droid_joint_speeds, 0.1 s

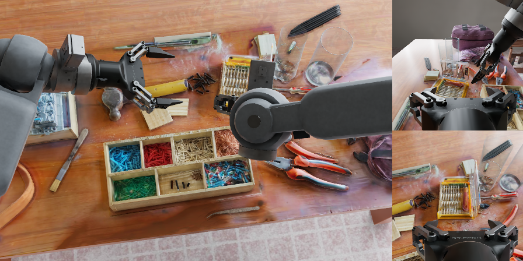R joints 21 59 -86 110 144 15 71, 489 -120 90, 46 -13 -88, -27 -96 0, 101. L joints 28 -54 9 -71 -24 9 70, 535 22 156, 3 -91 -42, -100 -4 0, 101. Camera 107 45 986, 35 -5 -93, -13 -99 0

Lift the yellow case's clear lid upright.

done
